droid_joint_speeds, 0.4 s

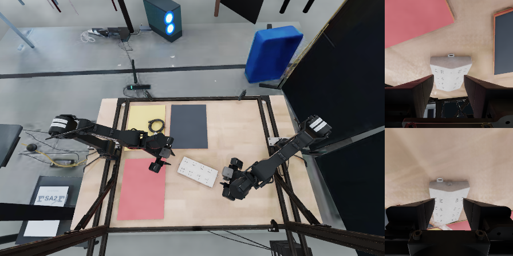R joints 36 94 57 -32 23 54, -150 -135 79, 12 49 -86, -93 36 7, 46. L joints -2 79 36 -11 11 18, -48 129 75, -22 -58 -78, 92 -39 3, 45. Camera -263 20 929, 42 -1 -91, -2 -100 0

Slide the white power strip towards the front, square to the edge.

[0.06, 0.30, 0.18, -0.06, 0.05, 0.11, 0.43, -0.03, 0.25, 0.08, 0.02, -0.01, 0.04, 0.44]
